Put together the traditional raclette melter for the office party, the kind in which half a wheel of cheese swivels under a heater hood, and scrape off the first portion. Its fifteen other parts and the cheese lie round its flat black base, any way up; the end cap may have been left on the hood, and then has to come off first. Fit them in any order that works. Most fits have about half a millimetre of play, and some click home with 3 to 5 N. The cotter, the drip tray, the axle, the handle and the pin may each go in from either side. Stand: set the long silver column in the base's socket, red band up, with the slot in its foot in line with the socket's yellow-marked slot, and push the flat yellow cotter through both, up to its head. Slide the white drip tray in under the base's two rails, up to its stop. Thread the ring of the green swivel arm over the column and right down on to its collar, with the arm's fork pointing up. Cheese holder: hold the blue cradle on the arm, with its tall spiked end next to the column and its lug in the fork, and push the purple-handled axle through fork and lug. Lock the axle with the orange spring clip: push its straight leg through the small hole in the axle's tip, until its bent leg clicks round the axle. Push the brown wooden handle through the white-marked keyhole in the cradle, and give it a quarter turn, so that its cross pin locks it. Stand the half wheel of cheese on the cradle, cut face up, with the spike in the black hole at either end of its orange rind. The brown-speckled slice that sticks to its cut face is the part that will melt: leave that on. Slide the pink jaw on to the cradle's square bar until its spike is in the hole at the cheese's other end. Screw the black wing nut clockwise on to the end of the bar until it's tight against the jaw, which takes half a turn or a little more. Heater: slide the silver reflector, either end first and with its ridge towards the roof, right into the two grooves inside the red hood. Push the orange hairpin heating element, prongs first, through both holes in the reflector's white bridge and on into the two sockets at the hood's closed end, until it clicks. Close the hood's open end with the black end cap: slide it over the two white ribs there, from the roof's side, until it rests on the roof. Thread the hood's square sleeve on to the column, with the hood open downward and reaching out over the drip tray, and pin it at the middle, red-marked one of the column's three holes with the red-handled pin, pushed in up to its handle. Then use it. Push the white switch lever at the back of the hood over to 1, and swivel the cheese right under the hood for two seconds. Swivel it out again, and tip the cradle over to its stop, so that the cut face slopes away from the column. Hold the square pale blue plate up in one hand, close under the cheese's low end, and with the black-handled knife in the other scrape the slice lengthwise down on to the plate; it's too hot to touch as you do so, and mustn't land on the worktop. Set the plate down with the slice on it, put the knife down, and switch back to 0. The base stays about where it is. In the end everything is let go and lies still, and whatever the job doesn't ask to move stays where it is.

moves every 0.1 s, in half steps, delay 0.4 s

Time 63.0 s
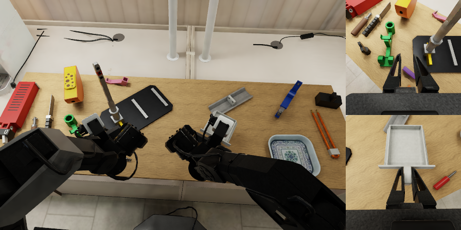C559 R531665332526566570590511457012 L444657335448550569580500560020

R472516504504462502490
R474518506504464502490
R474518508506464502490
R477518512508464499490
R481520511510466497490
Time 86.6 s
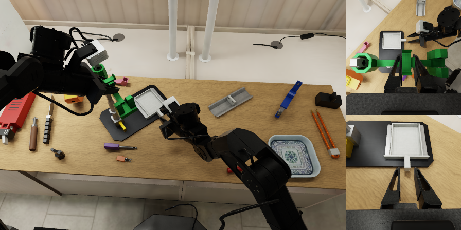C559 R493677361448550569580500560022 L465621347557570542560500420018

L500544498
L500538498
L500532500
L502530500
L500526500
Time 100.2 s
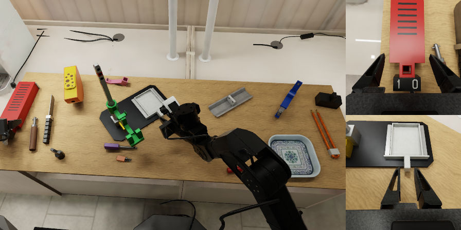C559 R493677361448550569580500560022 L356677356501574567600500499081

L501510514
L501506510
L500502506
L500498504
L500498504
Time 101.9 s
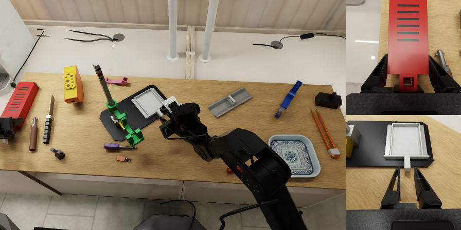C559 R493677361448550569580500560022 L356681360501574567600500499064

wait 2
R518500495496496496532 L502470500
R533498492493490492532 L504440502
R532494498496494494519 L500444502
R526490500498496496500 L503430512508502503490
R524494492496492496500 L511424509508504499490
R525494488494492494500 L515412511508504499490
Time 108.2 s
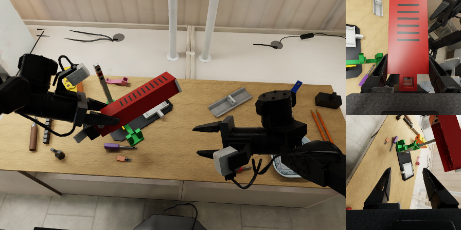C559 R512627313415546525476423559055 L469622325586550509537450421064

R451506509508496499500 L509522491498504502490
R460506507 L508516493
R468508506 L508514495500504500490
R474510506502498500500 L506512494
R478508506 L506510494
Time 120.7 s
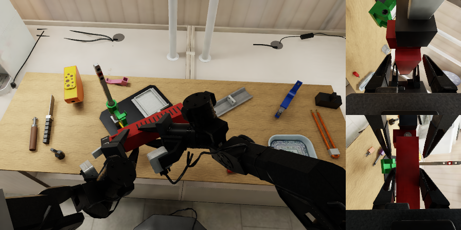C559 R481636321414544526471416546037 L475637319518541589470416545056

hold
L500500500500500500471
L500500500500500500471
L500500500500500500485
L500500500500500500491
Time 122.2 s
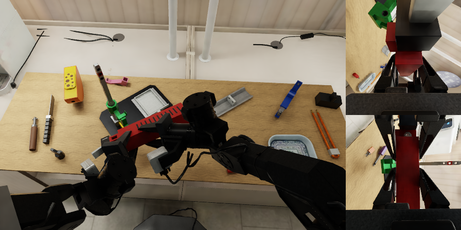C559 R481636321414544526471416546037 L475637320518542589471416545038

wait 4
R526488492
R551474484
R543478491
R542482495
R549486491
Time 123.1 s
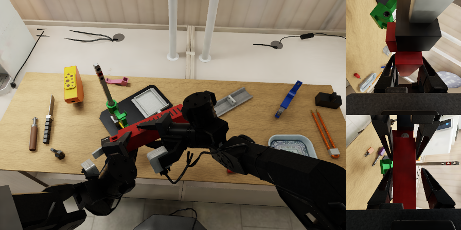C559 R481635320413543526471416545048 L475638320518542589471416546038

R566486493494508496500
R572474495494510498500
R558480494494508498500
R557484510490516499500
R560486522484522497500
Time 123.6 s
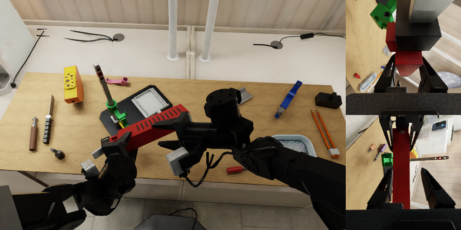C559 R494627318413542527473415545048 L475638320518542589471416546038

R556486524486520497500
R551486535484524499500
R551494545478530500500
R552500555478534498500
R548502557478534498500
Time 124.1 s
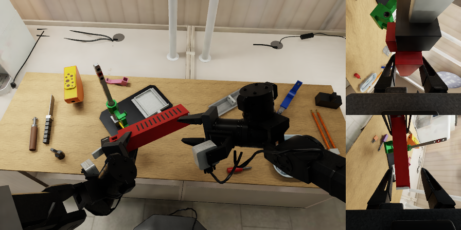C559 R508622319417545533478420555048 L475638320518542589471416546038

R544510557476532500500
R544516557476532502500
R546520557478532502500
R546522555478532502500
R548526555476534502500
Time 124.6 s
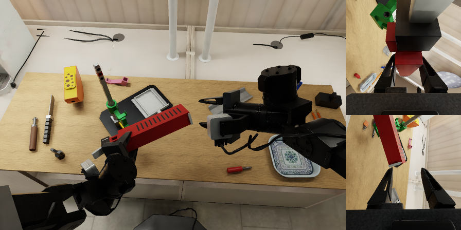C559 R520619330428552546497431573048 L475638320518542589471416546038

R548530555478534502500
R548534553478532504500
R550538551478532506500
R554544550478534506500
R554546548478534506500
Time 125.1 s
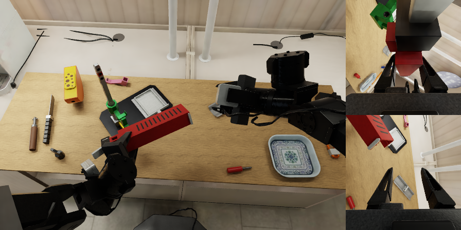C559 R531622343440558555521446581048 L475638320518542589471416546038

R534534530486520503500
R534538528486518503500
R543544535482526507500
R538538529486520505500
R536550526486518505500
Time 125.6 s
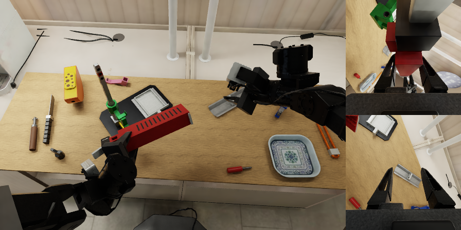C559 R542630354451564559545460580048 L475638320518542589471416546038

R542556527484524507500
R540552523486522505500
R537562519484520507500
R540566521485522511500
R540566521485520509500
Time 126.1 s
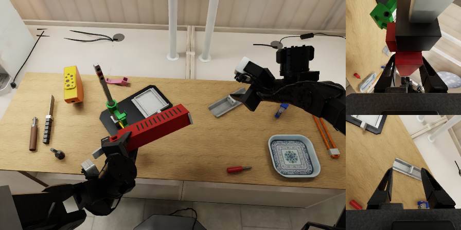C559 R550636361457567561562472574048 L475638320518542589471416546038

R533572518485518509500
R529574520487518511500
R531582520487518511500
R524586522487514511500
R512582523489510509500
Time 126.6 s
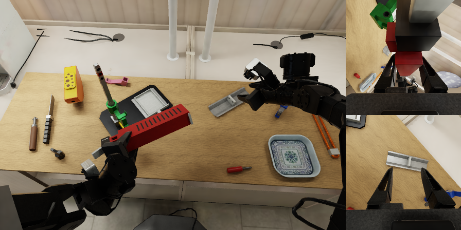C559 R558648366462570561575485564048 L475638320518542589471416546038

R506572522492508507500
R503554516494506504500
R499542514496504502500
R495534514
R493534513
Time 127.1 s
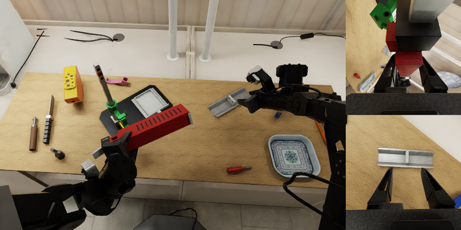C559 R562665372462570560583496556048 L475638320518542589471416546038

R495528510496500502500
R495526508
R493524509
R492524507
R492524507
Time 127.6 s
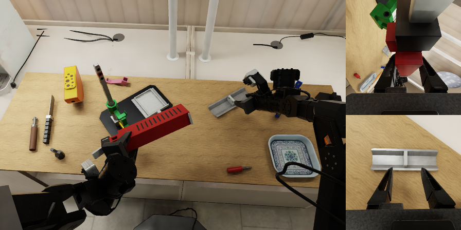C559 R562671375462570560584498554048 L475638320518542589471416546038

R494522504
R496518502
R496514500
R498510500
R498510498
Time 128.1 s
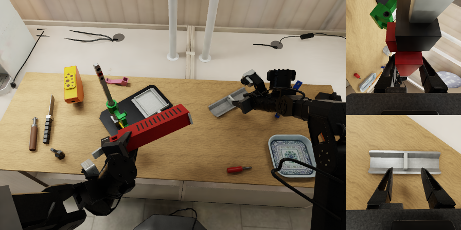C559 R561673377462570560584499555048 L475638320518542589471416546038

R498512498
R500512498
R500508498
hold
hold
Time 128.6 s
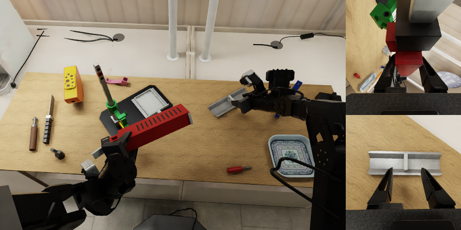C559 R560674378462570560584499555048 L475638320518542589471416546038

hold
R495512508500502500477
R491522517500502500477
R487528519498500500488
R489524515
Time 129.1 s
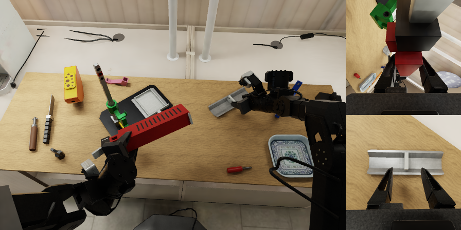C559 R560675377462571559584500555048 L475638320518542589471416546038

R491516515
R493514511
R495514508
R495512508
R495512508
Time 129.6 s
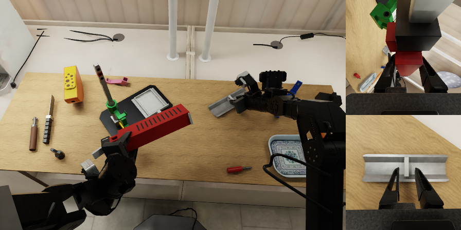C559 R558680381462571560584500554026 L475638320518542589471416546038

R494512506
R496508504
hold
hold
hold
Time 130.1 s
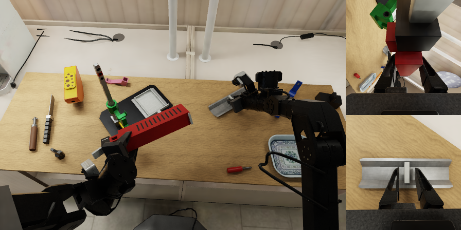C559 R557682383462571560584500554026 L475638320518542589471416546038

hold
R502502500500502500474
R502500500500502500474
R500500498500500500489
R500498500500500500493
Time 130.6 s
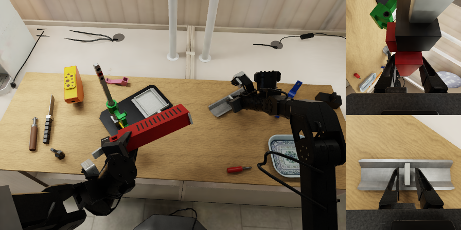C559 R556683384462571560584500554026 L475638320518542589471416546038

R500500500500500500493
R500498500500500500493
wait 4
L491478511495500488490
L479456519490500479490
L468440526484500471490
L468440528480504469490
L470454524476504474490
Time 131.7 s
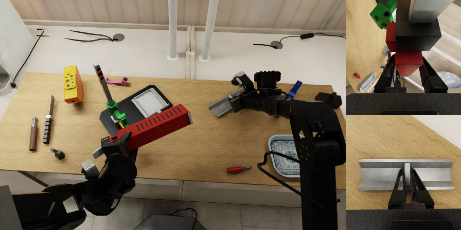C559 R556683384463571560585500553008 L475638320520544588470418548038

L473466518472504476490
L481486509469506480490
L482494507467506482490
L486506503465506484490
L488514501465504484490
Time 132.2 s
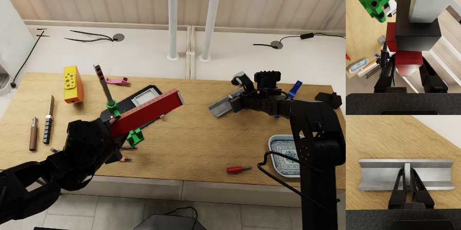C559 R557683384463571560585500553008 L469627325535555576456439565038

L492524497463504487490
L494530494463504487490
L495532490463502487490
L493532486461502487490
L495532482461502485490
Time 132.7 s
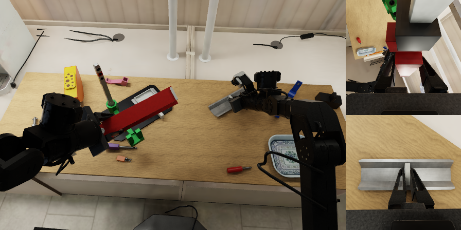C559 R557683384463571560585500553008 L466629324548569554453469582038

L493532482461500485490
R498470500502500500493 L493530480461500487490
R496440500 L493526480463500487490
R494442502504498502493 L497516486475500490490
R476432504514496503493 L497514486479498489490
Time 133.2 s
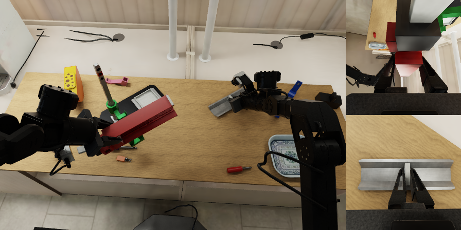C559 R557683384463571560585500553008 L465636320559575529453503588038

R461438491516494503493 L499512482475498486490
R449438484516494505493 L494518478471498488490
R445442482519492507493 L492518478473496488490
R442448480521490507493 L495512480475496488490
R440452478521490509493 L494512476475498488490
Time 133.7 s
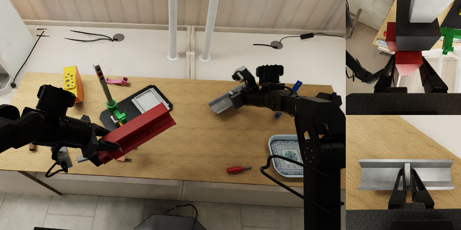C559 R553673382461569560583499555008 L464639317567573513454527585038

R457464485515494507493 L497510482479498489490
R459460483517492507493 L497508482479496489490
R453452481521490509493 L496506478477496488490
R442444476523488510493 L494508476475496486490
R457458483517492509493 L497506482481496489490
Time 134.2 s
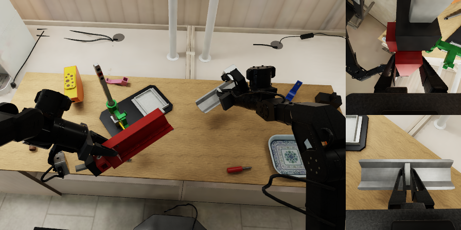C559 R540663377454560566580496560008 L463641313573569503455544578038

R463456483517492509493 L497504482481494489490
R458448479519490511493 L496500476479494483490
R454436473521490513493 L492500474475494484490
R465448480517492509493 L495502480479494489490
R468450478515492507493 L497498482481494487490
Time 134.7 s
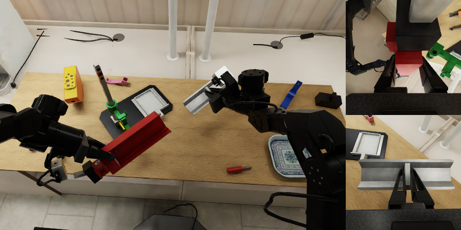C559 R528654372445547569575493566008 L462642310579561497457559569038

R464446474515492509493 L494494478481492483490
R456434467517490511493 L492496474479490483490
R468446476515492509493 L494498478483494487490
R470452472513494507493 L497492480485494487490
R468458466510494505493 L495490482485492487490
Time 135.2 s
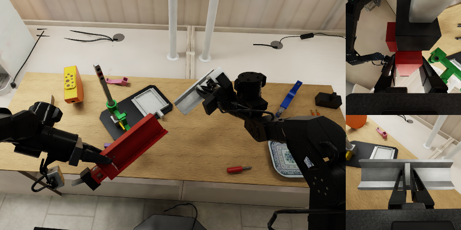C559 R520645367438536569572490569008 L461641307585552494461571559038

R463454464510494505493 L495490480485492487490
R472456472511496507493 L497490482487492489490
R478470477508498505493 L499494486491496493490
R483484479506500504493 L501496492496498494490
R483490481 L502498496496500496490
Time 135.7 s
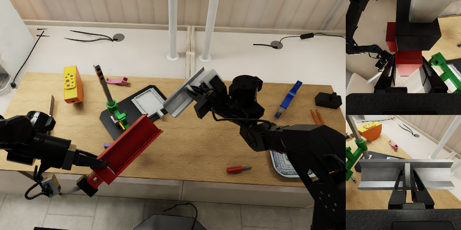C559 R510635358431527567567488573008 L459640303590543494465581548038

R487488485 L502498494494500496490
R489486487 L502498496494500496490
R491484489 L502498496496498496490
R489486489
R489486491
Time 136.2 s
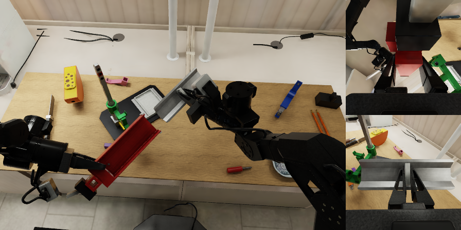C559 R506633353430524567567488574008 L458640302591541495466582546038

R493486492
R498486496
R500484500
R500484500
R500486500
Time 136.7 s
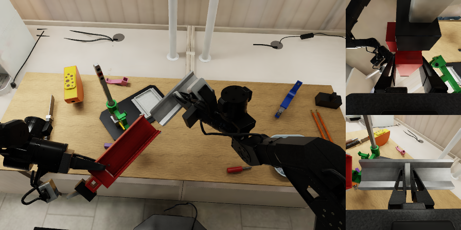C559 R504632350430524567566487574008 L459639301592539495467583545038

R500490502
R500496500
hold
hold
R496494498502498500493
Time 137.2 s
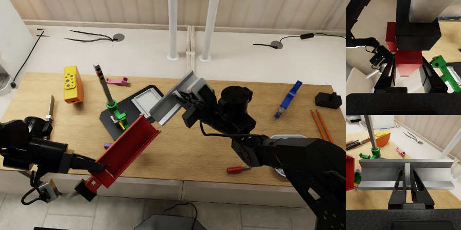C559 R504631350430522568567487573008 L459639301592539495467583545038

R492488499504496500493
R489494493
R491502491
R493504490
R498504494
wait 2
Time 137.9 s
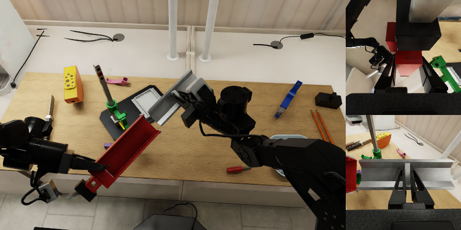C559 R502630349429521567566487574008 L459639301592539495467583545038

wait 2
R498500498
R496502496
R496502494
R496502494
R496502494
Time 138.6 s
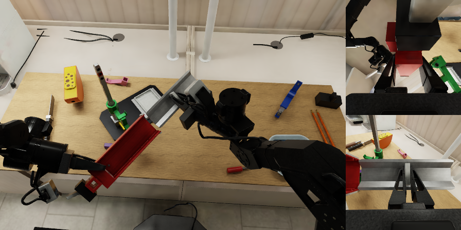C559 R502630349429521567566486574008 L459639301592539495467583545038

R494500494
R494502494
R496502494
R493502492
R491502489
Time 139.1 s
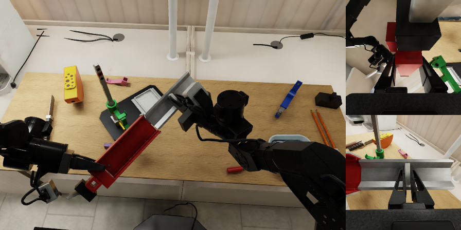C559 R500631347429521567566486574008 L459639301592539495467583544038

R489502489
R491504489
R489504487
R485504485
R485504485
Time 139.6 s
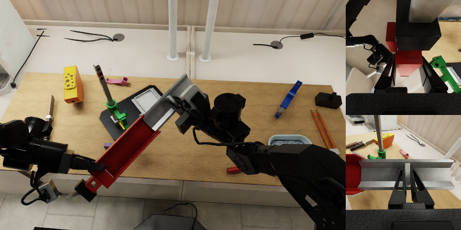C559 R499631346429520567566485574008 L459639301592539495467583544038

R487502487
R487504487
R485504485
R483504483
R481504481
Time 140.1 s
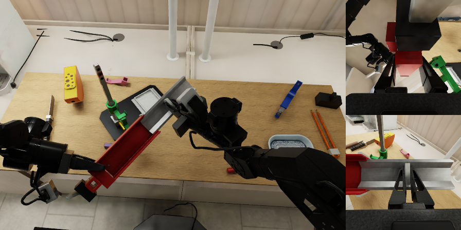C559 R497631344430521568567485573008 L459639301592539495467583544038

R500500500500500500493
R500500500
hold
hold
hold
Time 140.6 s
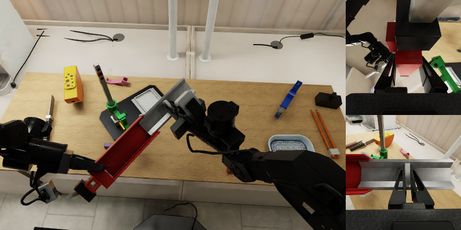C559 R497632343431521570568485572008 L458640301592540495466583544038

R496502496
R494502494
R491502491
R489504489
R487504487
R485504485
R483504483
R481506481
R479506479
R476506478
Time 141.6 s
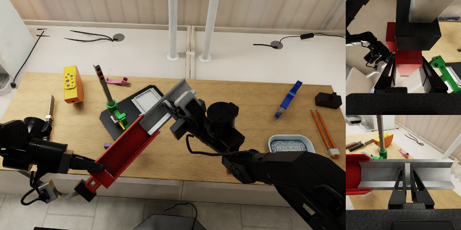C559 R497631342432520571569485571008 L458640301592540495466583544038

R474506476498494500493
R500500500500500500493
hold
hold
R498504496
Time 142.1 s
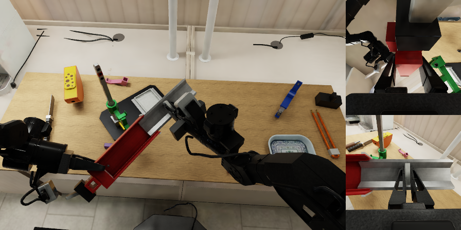C559 R497631342434520572571485569008 L458639301592539495467583544038

R498504496
R494504500498496500493
R490504503498494500493
R490506495
R487502487
R487504487
